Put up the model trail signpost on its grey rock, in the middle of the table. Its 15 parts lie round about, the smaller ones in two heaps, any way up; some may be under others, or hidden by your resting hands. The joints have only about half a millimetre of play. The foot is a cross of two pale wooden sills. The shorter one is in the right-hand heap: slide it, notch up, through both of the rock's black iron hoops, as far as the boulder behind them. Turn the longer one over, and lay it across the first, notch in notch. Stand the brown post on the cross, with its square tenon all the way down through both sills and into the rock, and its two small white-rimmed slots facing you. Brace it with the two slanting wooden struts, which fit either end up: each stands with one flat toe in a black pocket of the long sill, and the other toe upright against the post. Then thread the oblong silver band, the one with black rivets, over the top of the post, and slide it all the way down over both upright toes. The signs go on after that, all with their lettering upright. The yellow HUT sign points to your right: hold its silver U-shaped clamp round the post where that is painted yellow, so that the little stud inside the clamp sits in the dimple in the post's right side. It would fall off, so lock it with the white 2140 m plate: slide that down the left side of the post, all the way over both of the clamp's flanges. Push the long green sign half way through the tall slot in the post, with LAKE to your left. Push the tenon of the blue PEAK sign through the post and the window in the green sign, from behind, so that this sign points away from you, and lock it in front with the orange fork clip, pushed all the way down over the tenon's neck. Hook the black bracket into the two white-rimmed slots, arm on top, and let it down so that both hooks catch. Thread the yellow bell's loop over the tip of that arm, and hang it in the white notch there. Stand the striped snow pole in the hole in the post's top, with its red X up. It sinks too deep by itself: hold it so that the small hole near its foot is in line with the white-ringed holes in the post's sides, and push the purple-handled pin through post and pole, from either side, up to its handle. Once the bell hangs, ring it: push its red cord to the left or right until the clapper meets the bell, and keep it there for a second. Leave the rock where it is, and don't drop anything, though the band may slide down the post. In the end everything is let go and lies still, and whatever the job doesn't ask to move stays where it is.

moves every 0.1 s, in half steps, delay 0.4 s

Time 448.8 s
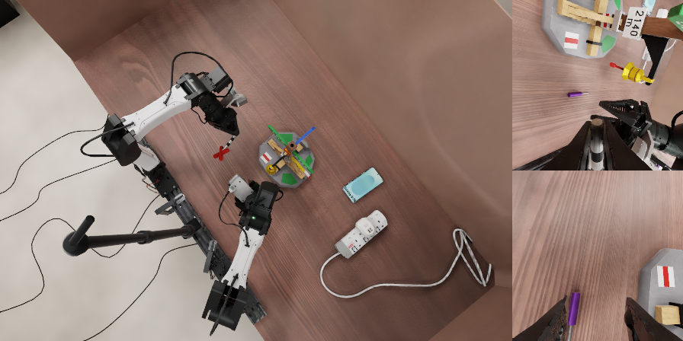C582 R489826283472576559571475566039 L483800320554569452559428464010

R497424516546478499500 L489434439477506483491
R497422512548476497500 L489448453481504487491
R494420508548476495500 L492460466487504491491
R492420500546476493500 L493470476492504492491
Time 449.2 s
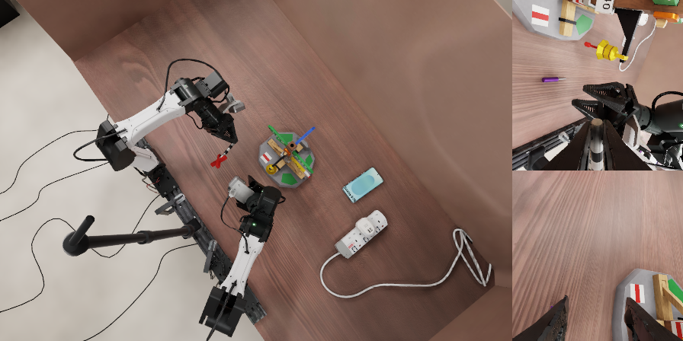C582 R489819286470564571566460564039 L482793312558559444554421472010

R492422496546476493500 L495474480494504492491
R491424490543476490500 L495476482496504492491
R491426484541474490500 L495476482496504492491
R491428478543474486500 L495478486498504494491
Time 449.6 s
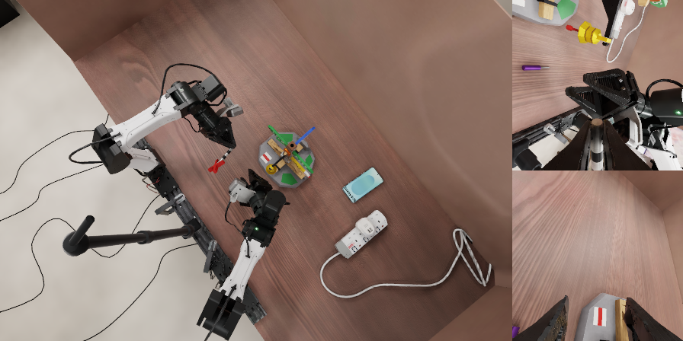C582 R490809290464545582557442558039 L481789307559554440551417477010

R489428477543474484500 L497484490
R486436471539474482500 L500490498
R484438469539474480500 L502492500
R475458477535474480500 L502494502
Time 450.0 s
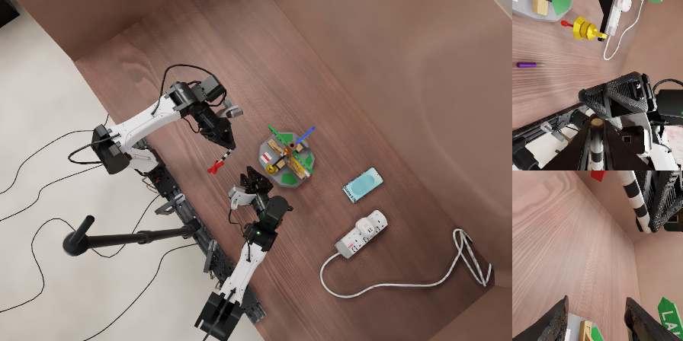C582 R490798291458528586547425547039 L481788306559552438550416478010

R465476488531472480500 L502494502
R462488498525476483500 L502494502
R462496506519480485500 L502494502
R466498508515486487500 L502496502
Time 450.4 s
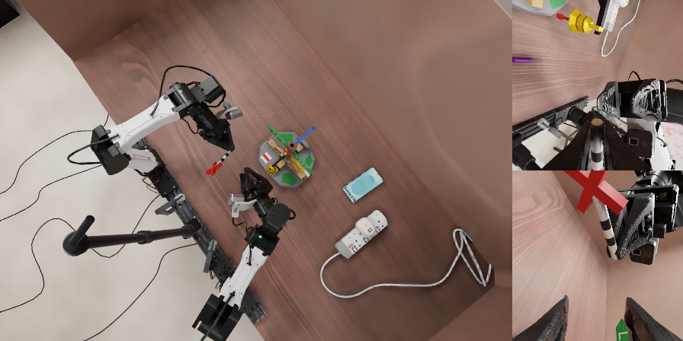C582 R488789289450513586532411532039 L480787305559550437550416479010

R480498505510492491500
R486496505506496496500
R488496507504498496500
R489492511504500496500
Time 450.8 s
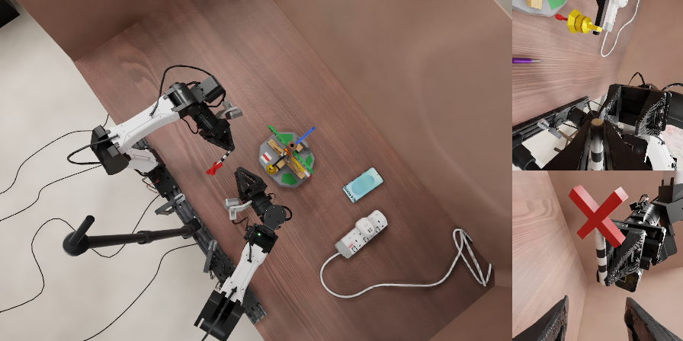C582 R484785290442506581519404520039 L480786305559550437549416479010

R491490513506502496500
R495488514506502498500
R497486514506502498500
R501490512
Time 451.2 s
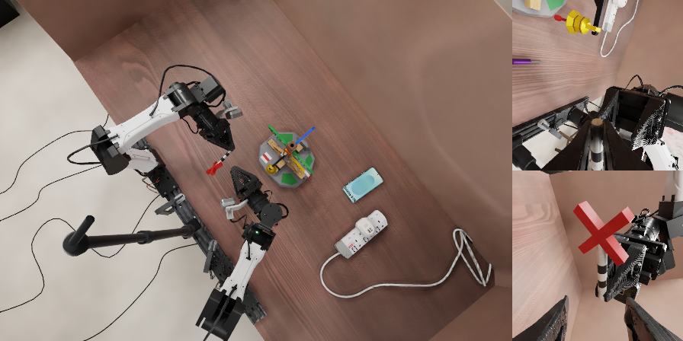C582 R480785290439505579514402517039 L481786305559550437548415478010

R502488508
R504486506
R504486506
R504486506
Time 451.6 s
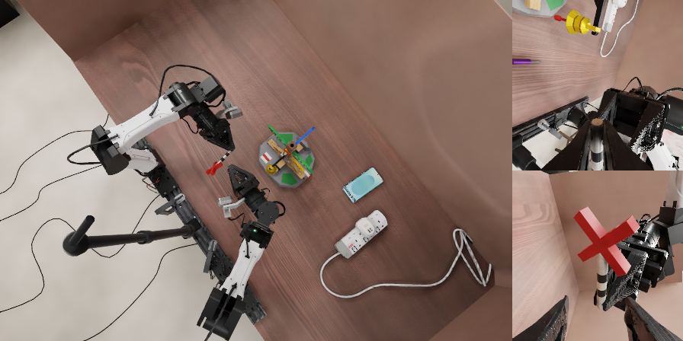C582 R478785292439504579512402515039 L481786305559550437548415478010

R504486506
R504486506
R502486504
R502488504
R502492502
R500496500
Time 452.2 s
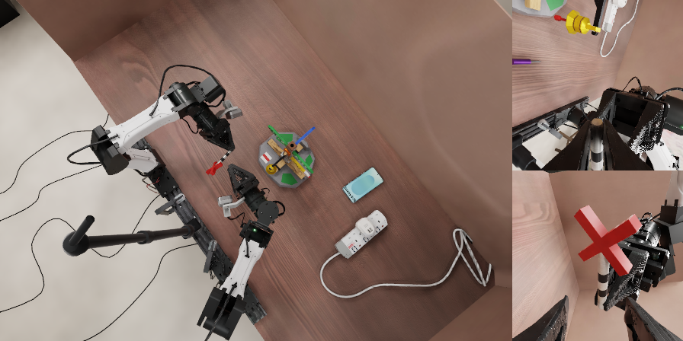C582 R479785292439504579513402514039 L481786305559550437548415478010

hold
hold
hold
R496500504
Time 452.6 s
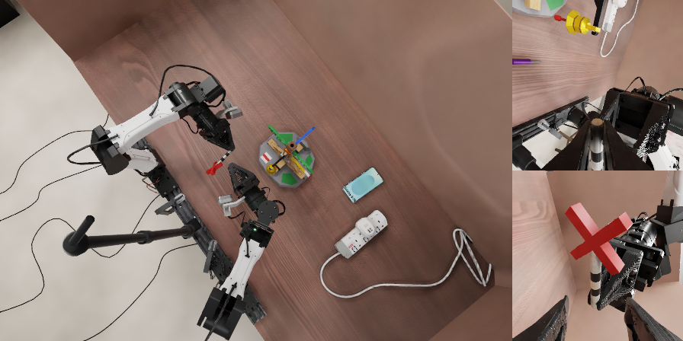C582 R479783293440503580512402513039 L481786305559550437548415478010

R494502508
R493502510500502500500
R495502510
R495500510498504502500
R495500510
R495500510
R497502510498504500500
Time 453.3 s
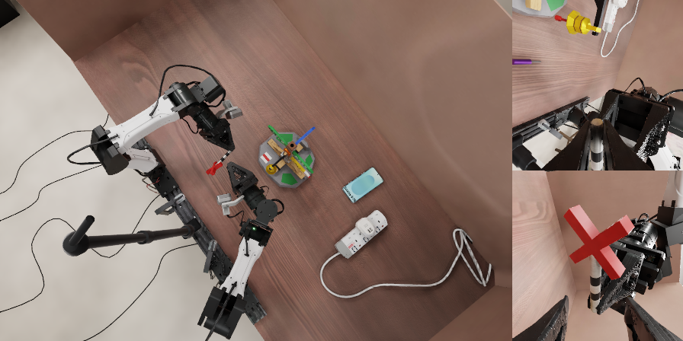C582 R478783293440503580512402513039 L481786305559551437549415478010

R497502510
R497500510
R499504510
R498506508
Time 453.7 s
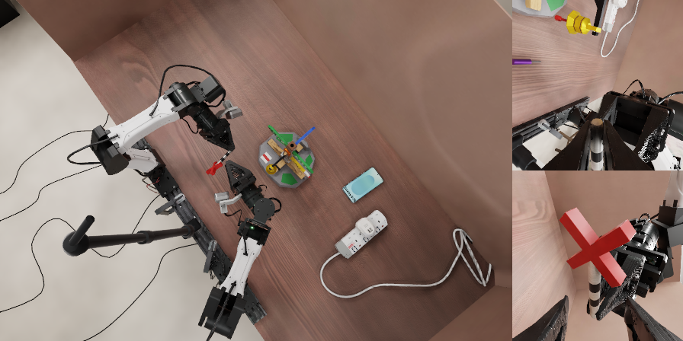C582 R476783295441503580512402513039 L481786305559551437549415478010

R498506508
R496504506
R498502506
R498502506
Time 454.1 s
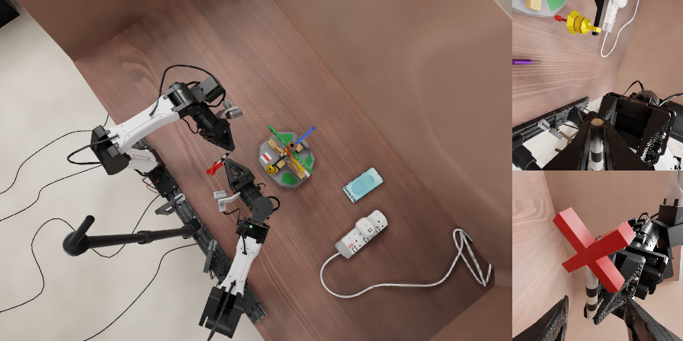C582 R476783296441503581512402513039 L481786305559551437549415478010

R498502506
R496504504
R498504504
R498504504
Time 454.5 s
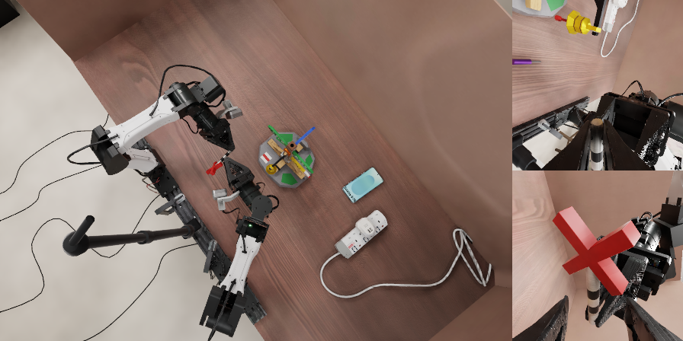C582 R475783297442503581512402513039 L481786305559551437549415478010

R496504508
R493504510
R493502510
R495500510
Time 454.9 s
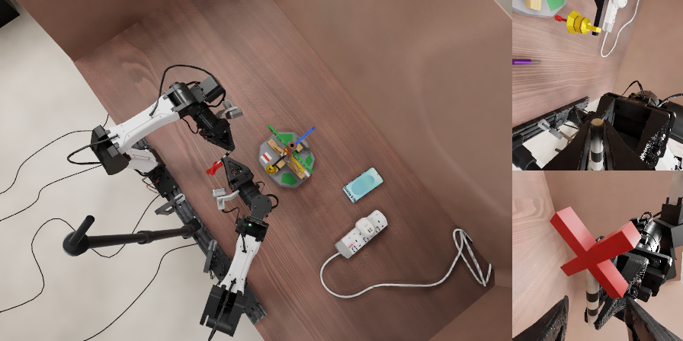C582 R475783297442503581512402513039 L481786305559551437549415478010

R496500508
R498502506
hold
hold
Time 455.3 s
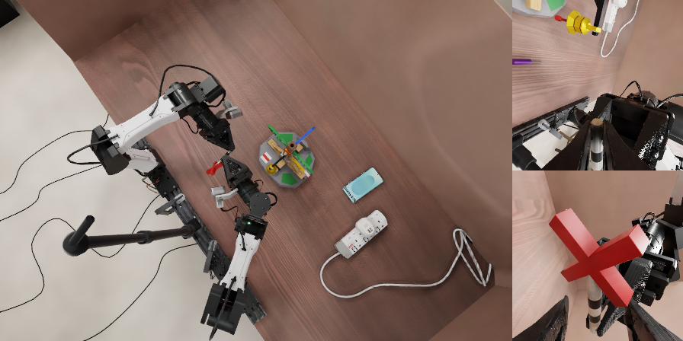C582 R474784299441504581512402514039 L481786305559551437549415478010

hold
hold
R500500500502500500461
R500500500502500500461
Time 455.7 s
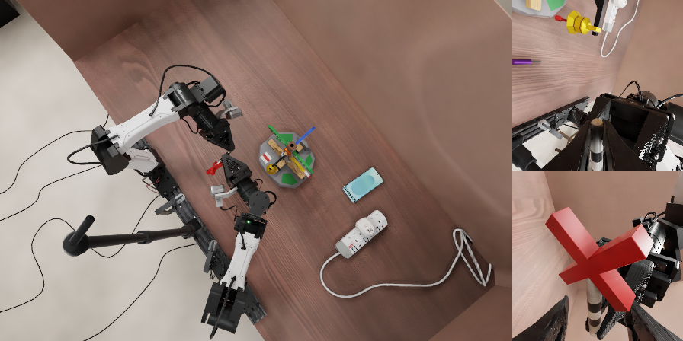C582 R474784299442504581512402514039 L481786305559551437549415478010

R500502500500500500485
R500502500500500502492
R500500500500500502492
R500502498500500502492
hold
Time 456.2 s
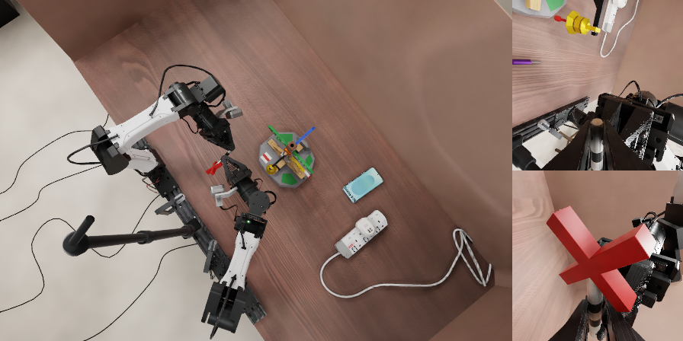C582 R474784300442504581512402513009 L481786305560550437548415478010

hold
hold
hold
L500500498498500500529
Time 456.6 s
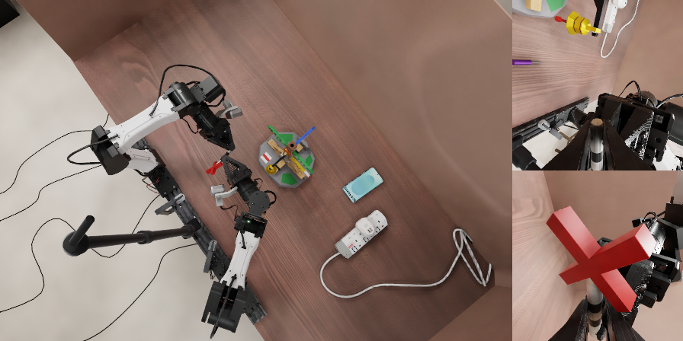C582 R474784300442503581512402513009 L481786305560551438549415478010

L500500498498500500529
L500500500498500500520
R500504498
R500504498
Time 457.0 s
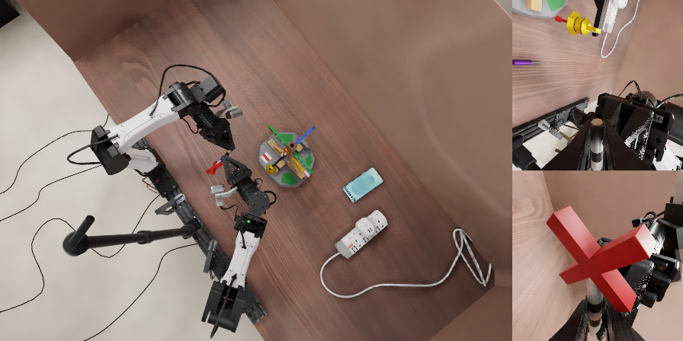C582 R474784300442503581513402512009 L481786305560551438549416478013

hold
L505498516500496500500
L510494532
L504492530
L497492524
L489488519
L487484521
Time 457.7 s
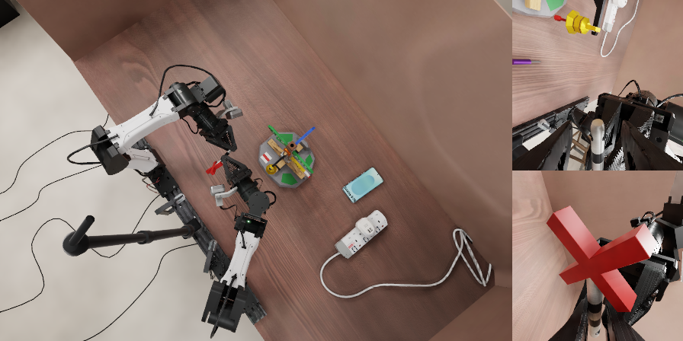C582 R474783300442503581513402513009 L481786305559551437549416478037

L485482525
L483482527504502496500
L482480529506502496500
L482480531506502494500
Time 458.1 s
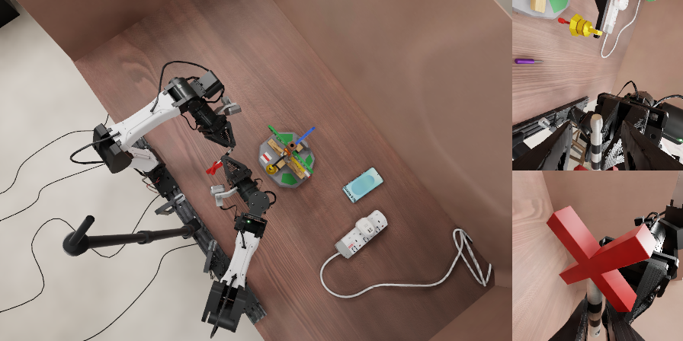C582 R474784300442503581514402513009 L479785308559551438550416479037

R508492506498504504492 L497492546514498491500
R519484509494508508492 L511506559521496489500
R529472514491516517492 L513512557522494493500
R537456520491520523492 L509514554520494497500
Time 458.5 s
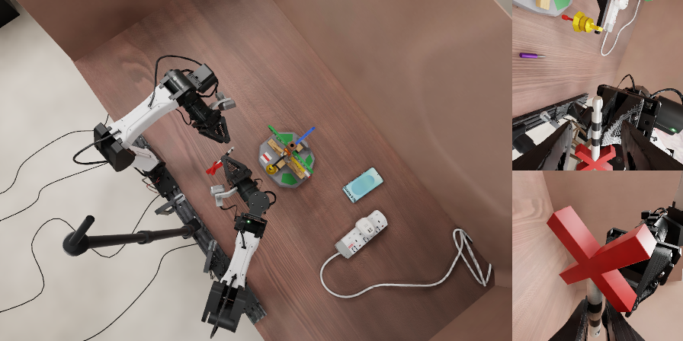C582 R474784300442503581513402513009 L475782311559551437551416480037

R548442527490526531492 L504512536514496501500
R554436531488530535492 L503510526510498501500
R554440533484532539492 L506524508512506497500
R556444535484532543492 L510538495516516493500
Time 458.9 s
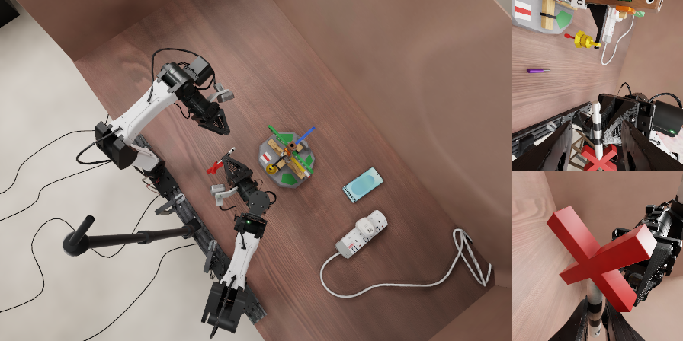C582 R475785300444505583517403518009 L476781317563552443547415476037

R556444533484532545492 L511552487521522487500
R556448533484532545492 L511558479527528482500
R558448531487532547492 L511558479531530478500
R560446529489534547492 L511558477533532476500
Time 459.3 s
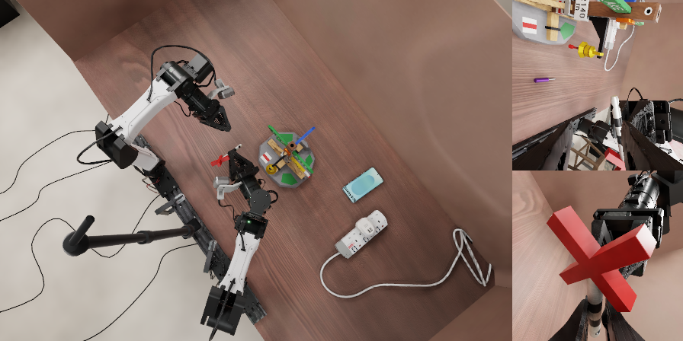C582 R480780303454506589534409524009 L477782320565553445544415471037

R561450525491534547492 L509558475533532476500
R561450523491534547492 L509560475531532476500
R561448521493534548492 L507560474531530476500
R561444521495534548492 L504560472531530474500
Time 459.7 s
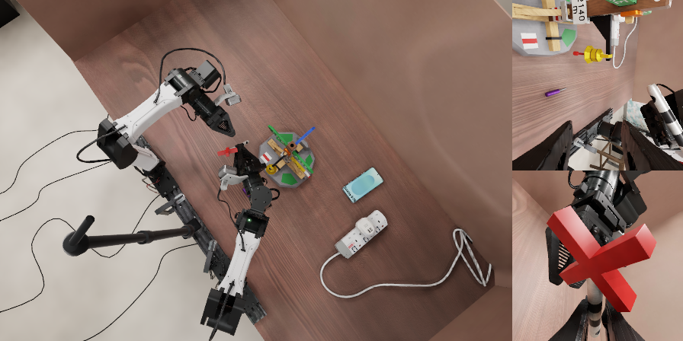C582 R486776307466508594555421527009 L480791318563553444530416455037

R561444517497536548492 L500560468531532474500
R561444515499536548492 L498560468531532474500
R563446511501536548492 L498558466531532472500
R563442509503536548492 L496558464531532472500
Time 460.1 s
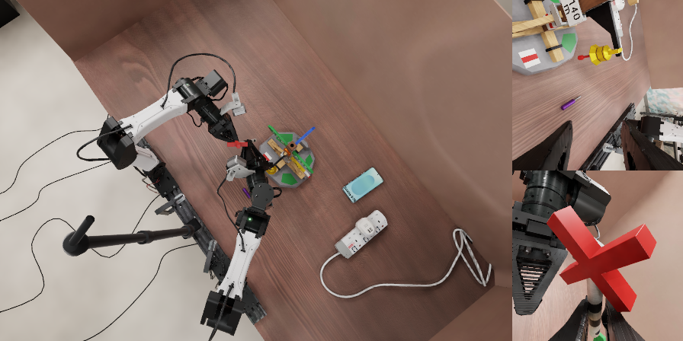C582 R492773310479510597574437523009 L483800314562553442509421439037

R562442507505536548492 L492556462531530472500
R562440505507538548492 L490554463531530472500
R573464508503538548492 L486554461529530472500
R583486513497540546492 L486556461529532472500
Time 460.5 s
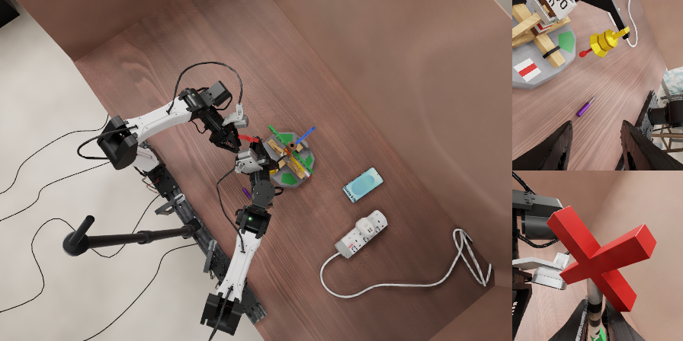C582 R499769311492513599589456513009 L485809309560552440487432428037

R591494511494540542492 L484556459529532472500
R595498507494540536492 L482554459528532470500
R588488501500536528492 L482562459527530474500
R578480498503532522492 L482570457523530477500
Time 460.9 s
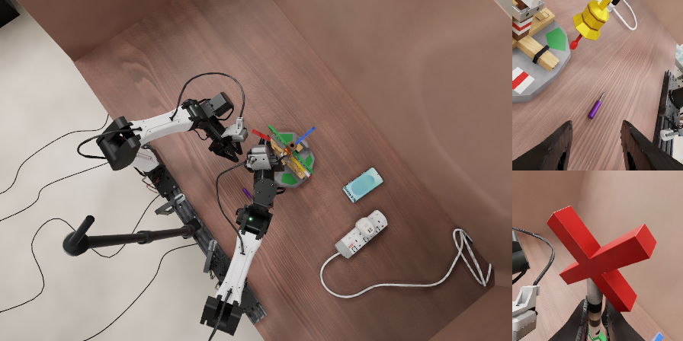C582 R506766311506516599597476497009 L484817303559551437465447423037

R564474496505526518492 L492570456525532477500
R556470493505524516492 L498570456525532479500
R540470498507516512492 L502564458523528479500
R530474504506512508492 L500560462521524481500
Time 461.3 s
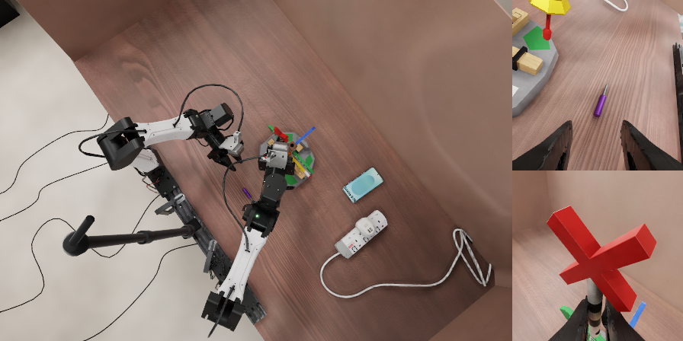C582 R518769311521525595598492481009 L483825297557550435444466424037

R520478507506508504492 L495548474514516493500
R518478507506506502492 L493544478512512497500
R519480509506504502492 L499540482510508495500
R517480509506504502492 L497542480510508497500
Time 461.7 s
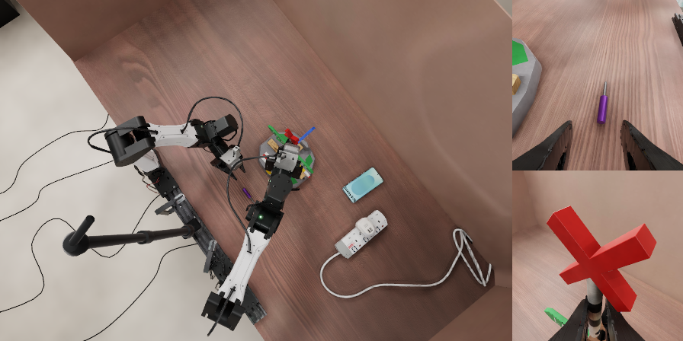C582 R524768309528527592596497472009 L485832290555549432428486432037

R514484507504504502492 L491538486506504504500
R508490504 L491534488504502504500
R504494502 L495530488
L495534486504500504500
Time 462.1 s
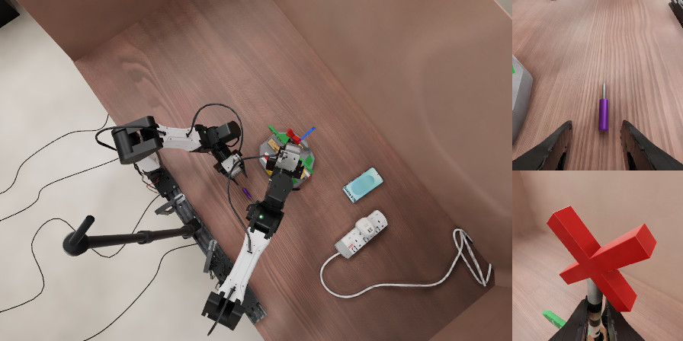C582 R525767309529526592595498470009 L486836286553548430422496438037

L495534486504500506500
L495536486502500508500
L493532490502498508500
L490528495501496510500
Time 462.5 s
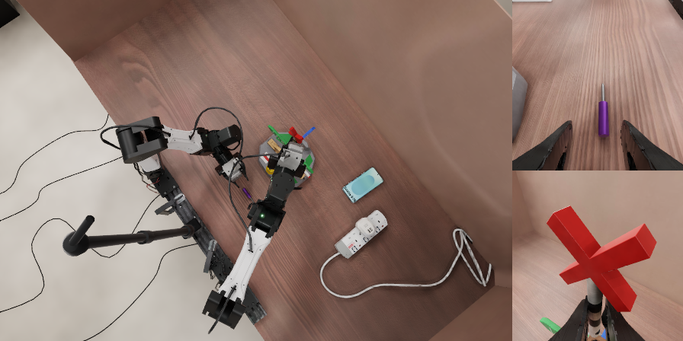C582 R526765309530525592595499469009 L487838284553548430420501440037

L488524499501496510500
L488522501501496510500
L490522501501496510500
L490522501501496510500
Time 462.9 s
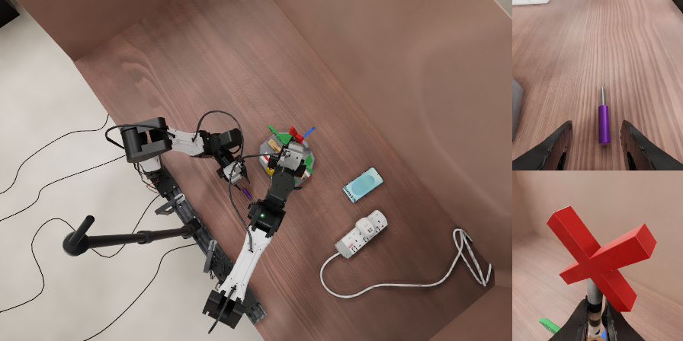C582 R526765310531525592595500468009 L488839283553548430419504442037

L492518500500498508500
L494512498
L496506498
hold
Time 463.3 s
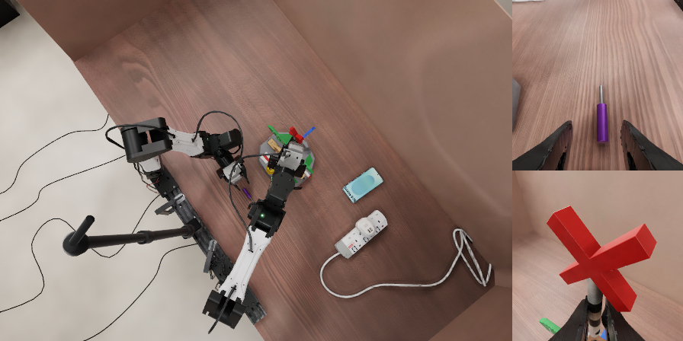C582 R526765310531525592595500468009 L488841283553549430419503441037

hold
hold
hold
L506508494
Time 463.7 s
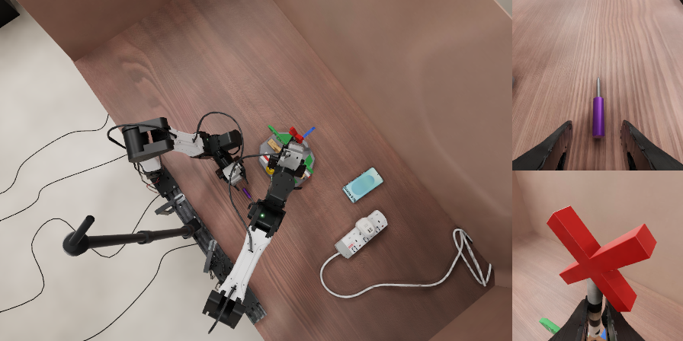C582 R526765310531525592595500468009 L487842282552550431420501440037

L509518487500498500500
L511522483
L509524483498494504500
L509522487498494504500
L507522490498494506500
L506514496498496504500
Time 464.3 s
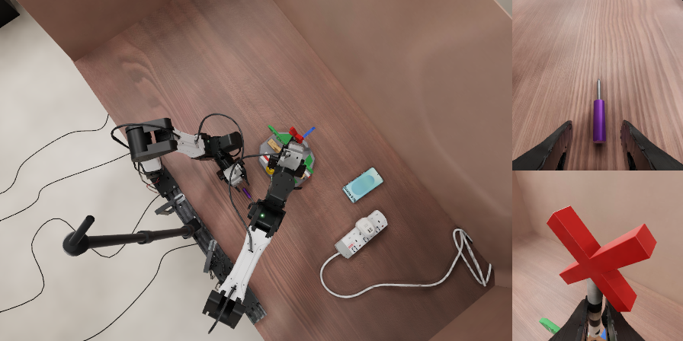C582 R526765310531525592595500468009 L488844281552550431419502441037

L508510496
L510510495
L508508494
L506508496
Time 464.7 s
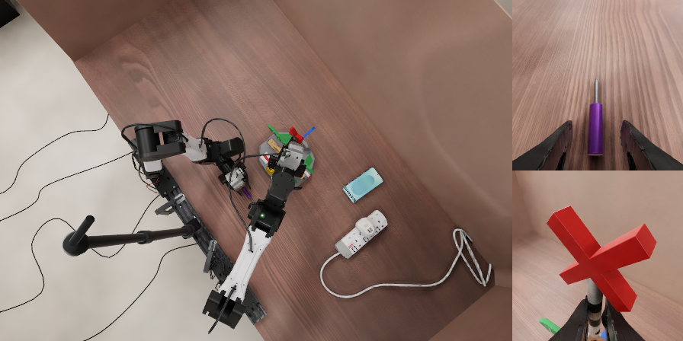C582 R526765310531525592595500468009 L489848278553550431420501440037

L508508496
L508508496
L508508496
L506504500
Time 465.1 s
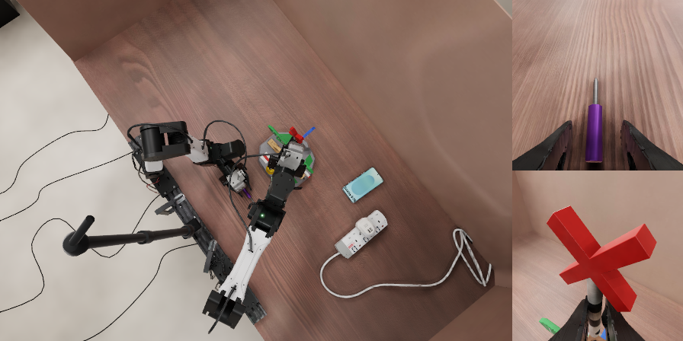C582 R526765310531525592595500468009 L490849277553550431421500439037

L506502502
L504502502
L504502502
L504502502
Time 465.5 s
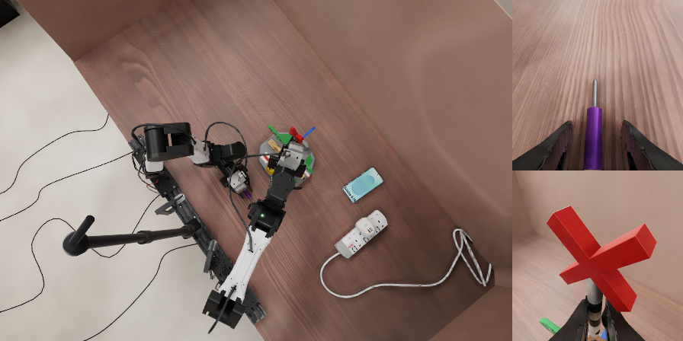C582 R526765310531525592595500468009 L491851276553550431420500439037

L504502502
L504502502
L504502502
hold
hold
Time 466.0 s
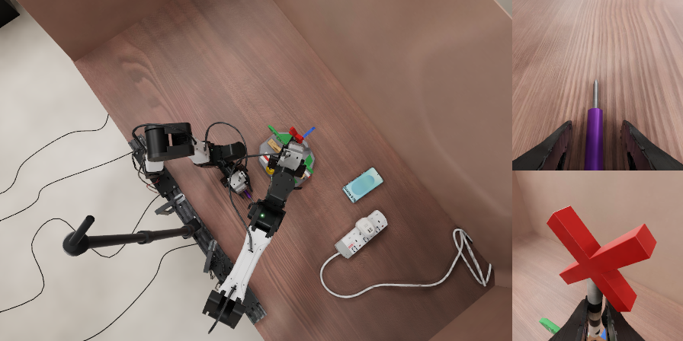C582 R526765310531525592595500468009 L491851276553550431421500439037

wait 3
L502500502500498502468
L502500502502498502468
L498500500500500502486
L498500500500500500495
L500500500500500500495
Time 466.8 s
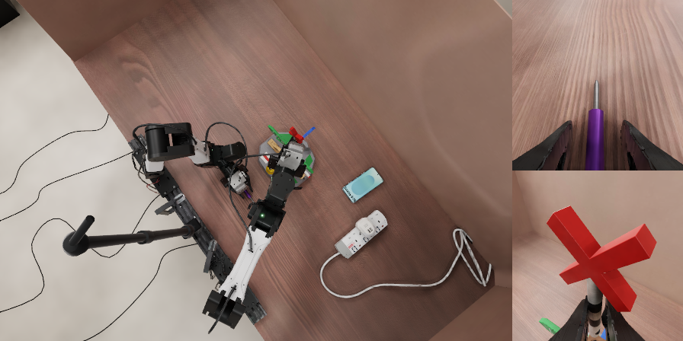C582 R526765310531525592595500468009 L491851276553550431421501439028

L498500500500500500495
hold
hold
hold
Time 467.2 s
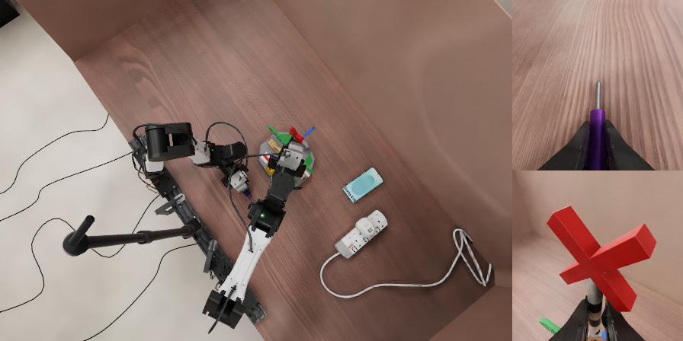C582 R526765310531525592595500468009 L492851276554550432421501439011

hold
R500520500 L506482508502498496490
R500538500 L513462515502496492490
R498544500 L511446519502496492490
R498554496492498504492 L511434521500496492490
R498538496494498504492 L502416530498494494490
R498536496494498504492 L492404540496494498490
R500534496492500504492 L502414534495496490490
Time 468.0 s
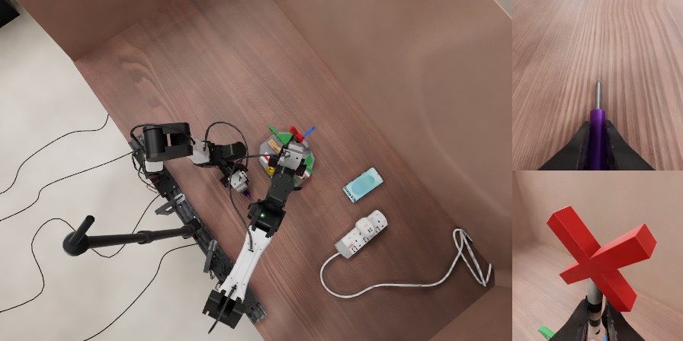C582 R526764310531521593595499468009 L490851277552552432422498438011

R498534496492500504492 L514406537497496480490
R500526496494500502492 L508404542495496484490
R500520496 L507396548495494484490
R500510498 L525384549500496472490
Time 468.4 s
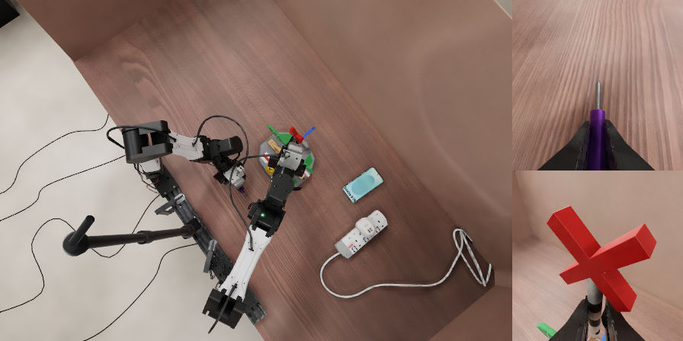C582 R526766310531522593595499468009 L485844281549558435426488434011

L533382546502496468490
L535384544504498468490
L530380542506496468490
L526378543506496468490
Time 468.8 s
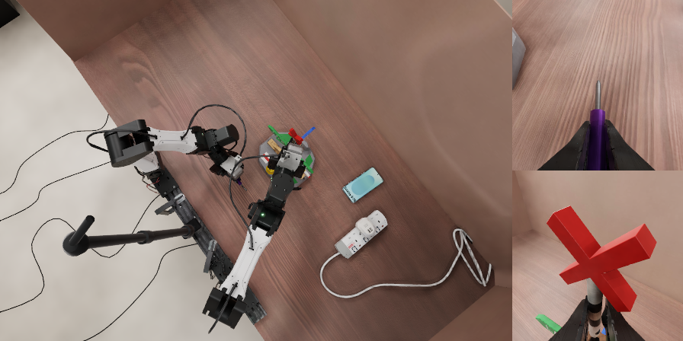C582 R526770310531525592595499468009 L483836288551559438432483429011

L522378541508496467490
L521380545508496467490
L519380545510494467490
L517380547510494467490
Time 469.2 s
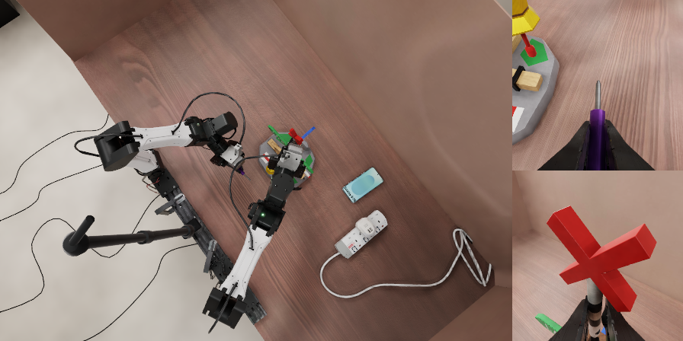C582 R526770310531525592595499468009 L486823295557558442436488424011

L519388555510494469490
L524396563513492473490
L523408559511494475490
L519410555511494477490
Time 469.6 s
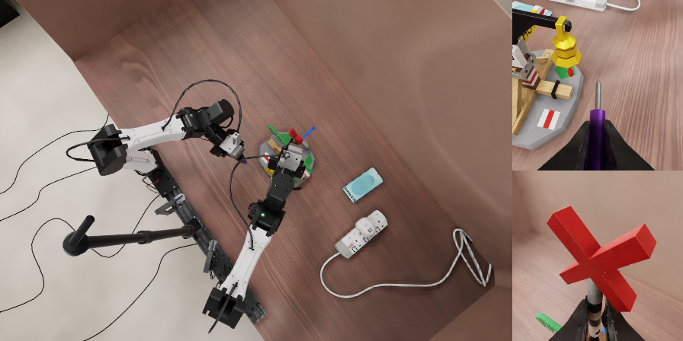C582 R526770310531525592595499468009 L488811302564556448440495420011

L515416553511492477490
L513418547513494477490
L508424540513496479490
L504430534513496481490
